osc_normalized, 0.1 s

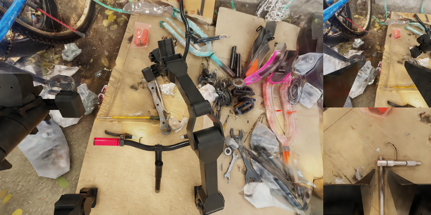R 576 -46 19, 49 26 -83, 48 -88 1, 21. L 351 228 285, 77 0 -63, -1 -100 -1, 86. Camera 216 -35 637, 24 -4 -97, 0 -100 4

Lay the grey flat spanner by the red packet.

[0.002, 0.000, 0.028, -0.002, 0.003, 0.001, -0.34, 0.000, 0.000, 0.000, 0.000, 0.000, 0.000, -1.00]
